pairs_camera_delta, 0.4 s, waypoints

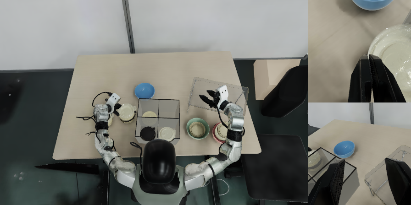R 248 -40 923, -61 -50 62, 79 -41 45, 50. L -202 18 1123, 46 -15 87, 76 57 -31, 2. Camera 1078, -1 -50 -86

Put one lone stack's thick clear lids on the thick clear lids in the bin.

R: position x=-51 y=+4 z=+2 rotation rx=-6.0 ry=-5.7 rz=-6.3 grip=+1 | L: position x=+2 y=-5 z=-17 rotation rx=-1.4 ry=+0.6 rz=-0.6 grip=-2
